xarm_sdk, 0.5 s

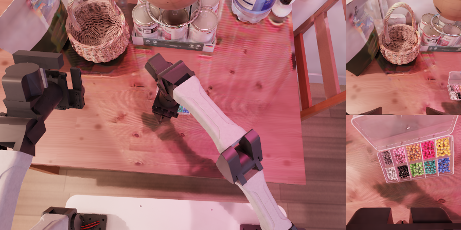R 329 62 76, -3 16 -99, -25 -96 -14, 2. L 343 296 257, 78 -2 -62, -2 -100 0, 74. Camera 72 13 933, 31 1 -95, 6 -100 1
right.set_servo_cartesian([329.2, 61.5, 76.1, -171.7, 3.6, -14.4])
right.set_gripper_position(21)
left.set_servo_cartesian([342.7, 296.5, 256.8, 180.0, -51.5, -1.2])
left.set_gripper_position(850)

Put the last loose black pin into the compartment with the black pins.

right.set_servo_cartesian([380.8, 55.1, 95.2, -161.8, 10.7, -27.5])
right.set_gripper_position(0)
left.set_servo_cartesian([342.7, 296.4, 256.7, 179.9, -51.5, -1.2])
